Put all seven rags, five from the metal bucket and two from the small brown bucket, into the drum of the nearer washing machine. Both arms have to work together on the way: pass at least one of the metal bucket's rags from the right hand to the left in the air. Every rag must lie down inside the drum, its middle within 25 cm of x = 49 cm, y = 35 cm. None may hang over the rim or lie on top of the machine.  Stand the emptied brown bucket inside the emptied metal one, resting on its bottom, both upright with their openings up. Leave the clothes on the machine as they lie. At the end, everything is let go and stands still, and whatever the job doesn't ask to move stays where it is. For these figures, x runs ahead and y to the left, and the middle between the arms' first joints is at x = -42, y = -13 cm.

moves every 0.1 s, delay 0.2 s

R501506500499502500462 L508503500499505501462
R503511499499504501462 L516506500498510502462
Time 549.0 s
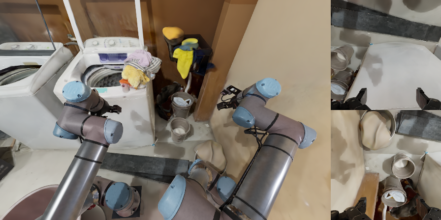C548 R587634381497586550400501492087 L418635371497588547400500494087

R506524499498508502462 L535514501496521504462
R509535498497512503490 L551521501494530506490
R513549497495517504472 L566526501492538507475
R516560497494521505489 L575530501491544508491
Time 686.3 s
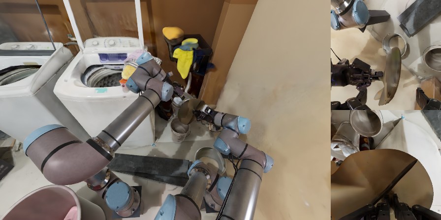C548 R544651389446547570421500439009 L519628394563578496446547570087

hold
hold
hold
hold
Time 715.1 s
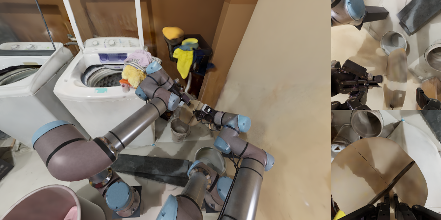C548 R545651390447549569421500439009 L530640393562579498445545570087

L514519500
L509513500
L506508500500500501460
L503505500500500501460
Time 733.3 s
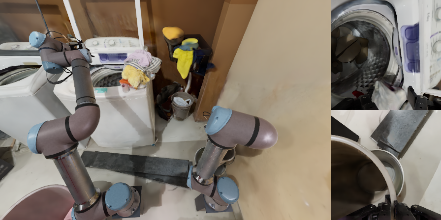C548 R597740392508599486454516587006 L367605468534566566514426566061

R499579499
R499584499
R499587499
R499580499
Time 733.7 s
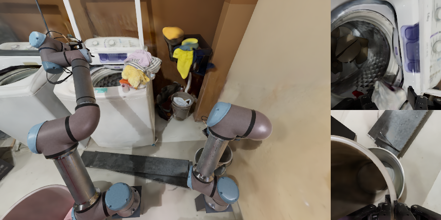C548 R597755392508599486454516587006 L367605468534566566514426566061

R499572499
R499558499
R500547500
R500537501
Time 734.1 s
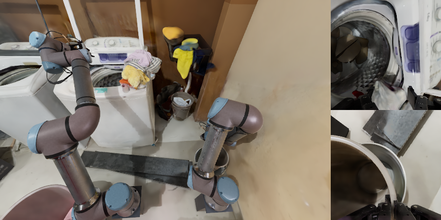C548 R597777392508599486454516587006 L367605468534566566514426566061

R500530501
R500521501
R500513501
R500507501
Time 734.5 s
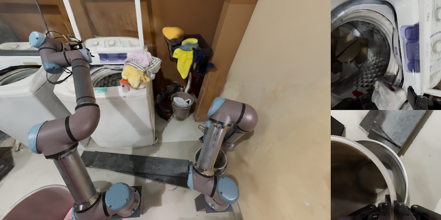C548 R597785392508599486454516587006 L367605468534566566514426566061

R500503501
hold
hold
R500501501
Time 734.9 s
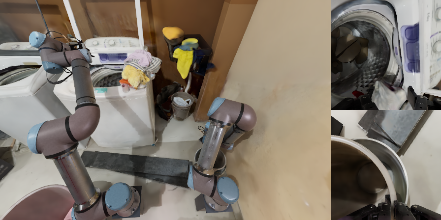C548 R597787392508599486454516587006 L367605468534566566514426566061

R500501500
R500502500
R500503500
R500503500
R500504500
R500504500
R500504500
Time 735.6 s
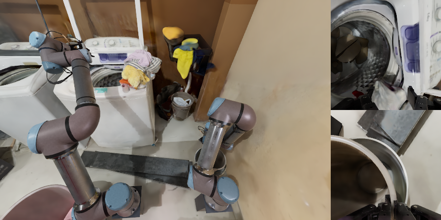C548 R597788392508599486454516587006 L367605468534566566514426566061

R500504499
R500504499
R500504499
R500504500
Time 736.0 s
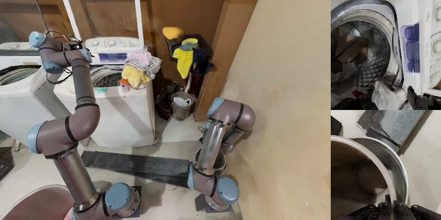C548 R597789392508599486454516587006 L367605468534566566514426566061

R500504500
R500500500
R500500500
R500499499
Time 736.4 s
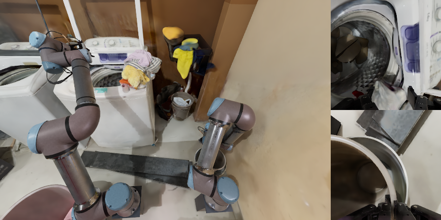C548 R597790392508599487454515587006 L367605468534566566514426566061

R499498499
R499497499
R499496499
R499495499
R499496500
R499496500
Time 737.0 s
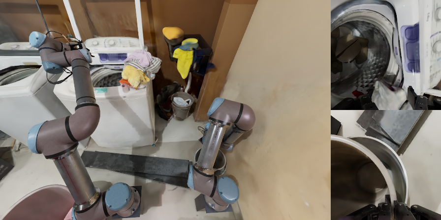C548 R597790392508599486454516587006 L367605468534566566514426566061

R499497500500500500533
R499498499500500500534
R500498499500500500533
R500499499500500500533
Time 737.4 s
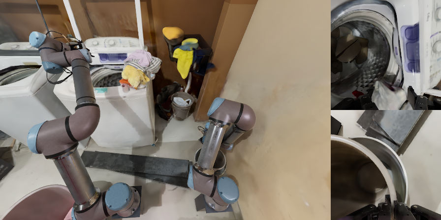C548 R597789392508599486454516587006 L367605468534566566514426566061

R500499499500500500527
R500500500500500500510
hold
hold
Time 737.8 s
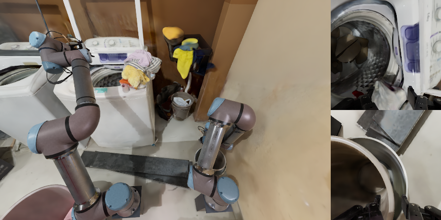C548 R597789392508599486454516587040 L367605468534566566514426566061

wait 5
R499491501
R498481502
R496459505
R495439508
R493423509
R492414510
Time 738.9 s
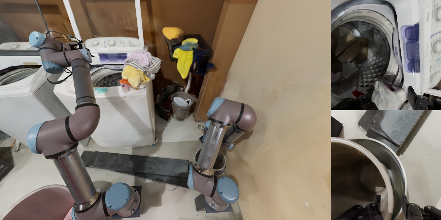C548 R597783393508599486454516587040 L367605468534566566514426566061

R493422509
R494432508
R496453506
R497470504
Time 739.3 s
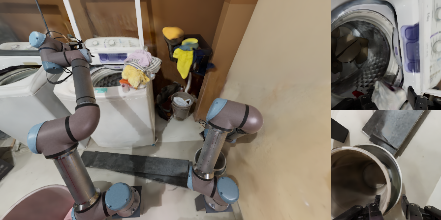C548 R595764396508599486454516587040 L367605468534566566514426566061

R498484502
R499492501
R499496501
R500498500
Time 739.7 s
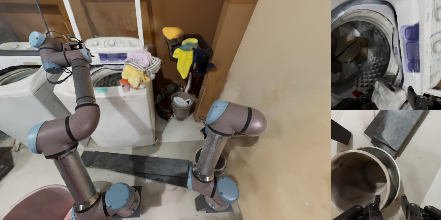C548 R595757396508599486454516587040 L367605468534566566514426566061

R500499500
hold
hold
hold
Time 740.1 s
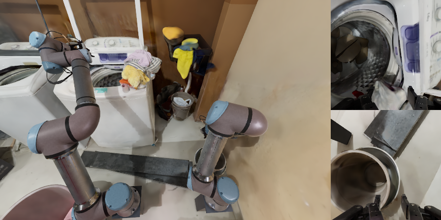C548 R594756397508599486454516587040 L367605468534566566514426566061

hold
hold
hold
hold
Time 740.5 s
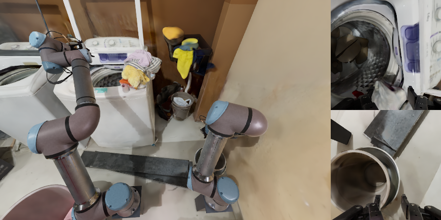C548 R594756397508599487454515587040 L367605468534566566514426566061

hold
hold
hold
hold
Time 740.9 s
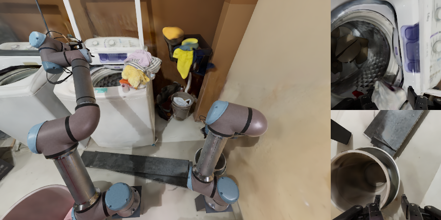C548 R594757397508599487454516587040 L367605468534566566514426566061

hold
hold
hold
hold
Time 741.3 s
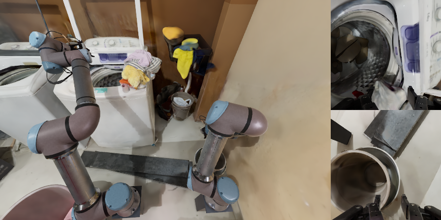C548 R594757396508599486454516587040 L367605468534566566514426566061

done
